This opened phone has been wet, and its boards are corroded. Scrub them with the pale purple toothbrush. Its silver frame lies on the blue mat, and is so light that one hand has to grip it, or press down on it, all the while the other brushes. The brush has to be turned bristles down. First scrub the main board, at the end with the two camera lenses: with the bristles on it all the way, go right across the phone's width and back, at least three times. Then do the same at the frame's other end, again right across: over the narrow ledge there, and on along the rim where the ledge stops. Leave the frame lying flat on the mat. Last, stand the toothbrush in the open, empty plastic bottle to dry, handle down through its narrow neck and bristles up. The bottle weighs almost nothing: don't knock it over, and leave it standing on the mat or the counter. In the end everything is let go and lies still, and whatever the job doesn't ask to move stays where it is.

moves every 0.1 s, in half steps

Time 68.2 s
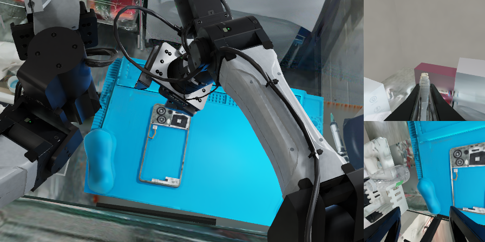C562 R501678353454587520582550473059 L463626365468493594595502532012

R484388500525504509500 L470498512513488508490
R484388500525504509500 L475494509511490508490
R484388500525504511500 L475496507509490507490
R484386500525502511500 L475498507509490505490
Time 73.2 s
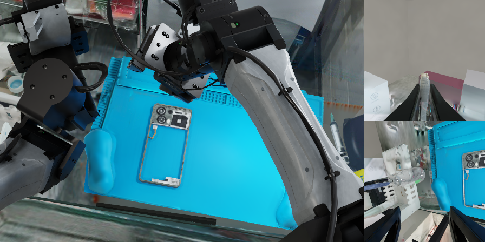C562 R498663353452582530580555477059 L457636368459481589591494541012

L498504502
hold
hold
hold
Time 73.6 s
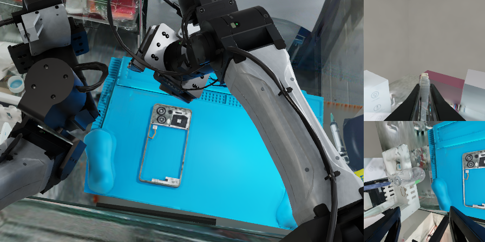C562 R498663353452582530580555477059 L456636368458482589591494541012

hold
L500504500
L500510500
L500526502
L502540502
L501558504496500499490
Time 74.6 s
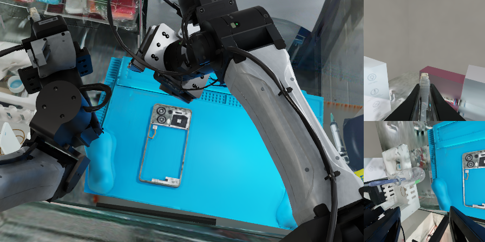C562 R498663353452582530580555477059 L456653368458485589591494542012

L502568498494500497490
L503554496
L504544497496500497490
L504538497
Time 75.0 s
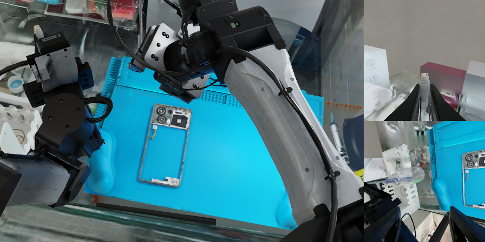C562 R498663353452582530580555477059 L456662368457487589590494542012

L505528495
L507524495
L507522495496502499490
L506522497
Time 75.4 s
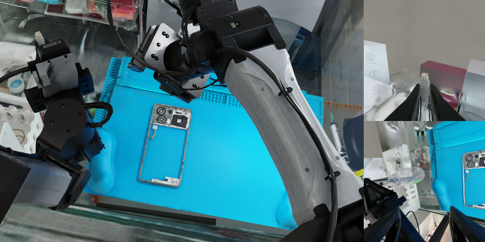C562 R498663353452582530580555477059 L456665368457488590590494542012

L506522497
L508524497
L509518495
L506510497
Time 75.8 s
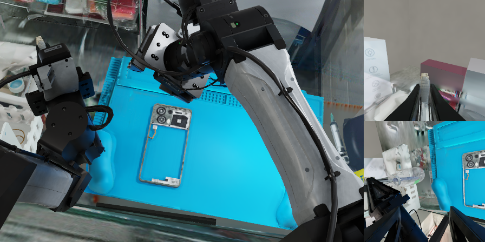C562 R498663353452582530580556477059 L456668368457489590590494543012

L506506497
L506504497
L506504497
L506504497
L506502497
L506502499
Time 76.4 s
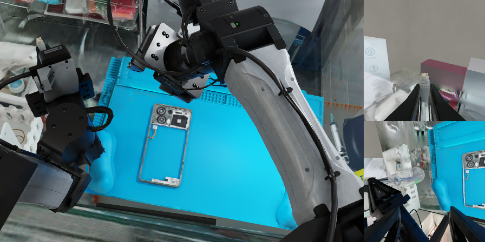C562 R498663353452582530580556477059 L456668367457489590590494543012

L504502499
hold
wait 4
L500498500500500500514
hold
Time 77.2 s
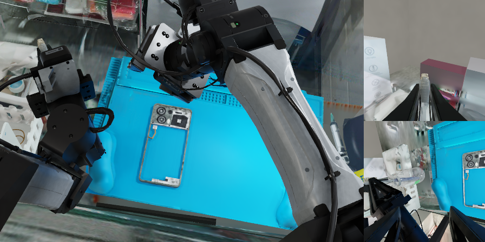C562 R498663353452582530580555477059 L456669367457489590590495542019

hold
L500498500500500500490
L500498500500500500490
L500498500500500498495
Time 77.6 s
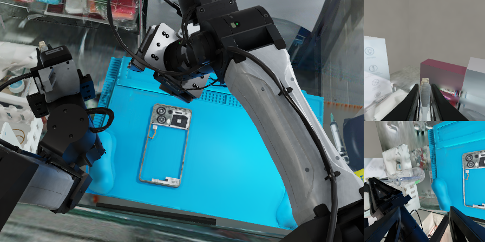C562 R498663353452582530580555477059 L456669367457489590590494542015

hold
hold
hold
L500498500500500500534
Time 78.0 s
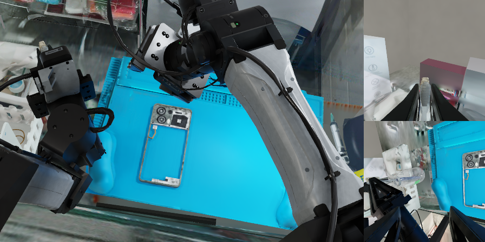C562 R498663353452582530580555477059 L456669367457489590590494542024

L500498500500500500534
L500496500500500500516
hold
L500496500
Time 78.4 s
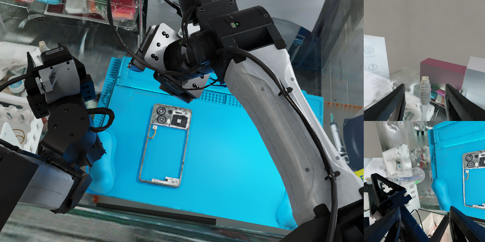C562 R498663353452582530580555477059 L456669367457490590590495542049

L500494500
L500494498502500500513
L500494498502500500513
L508486485498500498507
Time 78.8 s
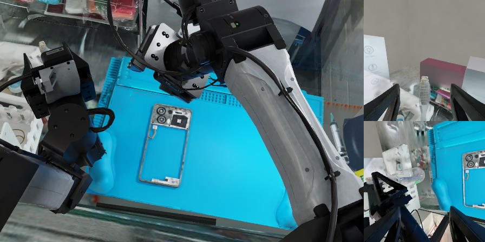C562 R498663353452582530580555477059 L457669367458490590591495542061

L514478470494500497500
L521454448489500492500
L523436434485498488500
L516432440494496483500
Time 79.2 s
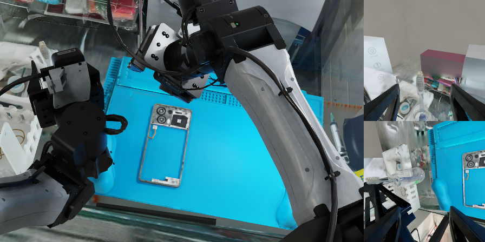C562 R498663353452582530580555477059 L462663359460501592592502540061

L506438454503492480500
L499468480504492484500
L499476496506494489500
L499480504507496491500
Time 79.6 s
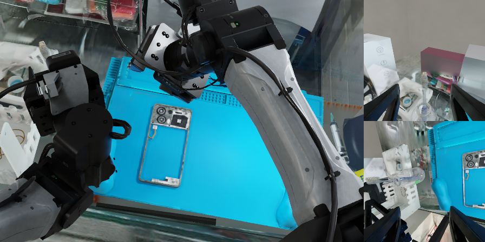C562 R498663353452582530580555477059 L462660354458504591591498542061

L501480504507496493500
L501480504505496495500
L501480504505498495500
L501486504
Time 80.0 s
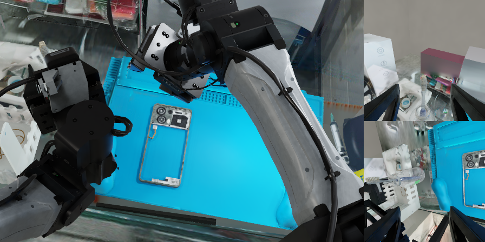C562 R498663353452582530580555477059 L462658355457504590590495543061

L500492502
L500496502
hold
hold
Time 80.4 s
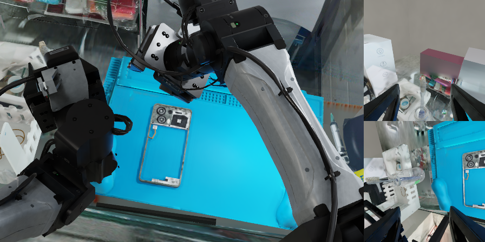C562 R498663353452582530580555477059 L463658355457503590590494543061

hold
hold
hold
hold
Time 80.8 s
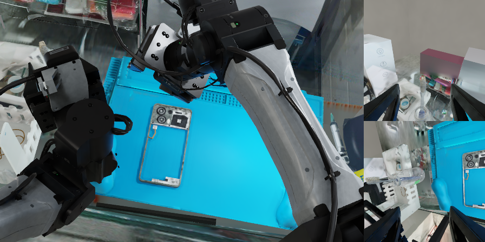C562 R498663353452582530580555477059 L463657355457503590590494543061

hold
hold
hold
hold
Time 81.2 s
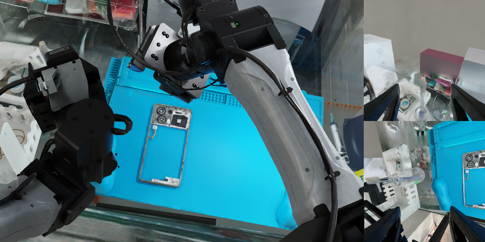C562 R498663353452582530580555477059 L463657355457503590590494543061

hold
hold
hold
hold
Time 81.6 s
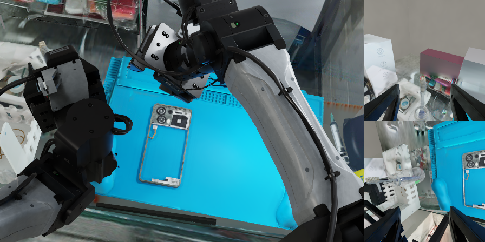C562 R498663353452582530580555477059 L463657355457503590590494543061

done
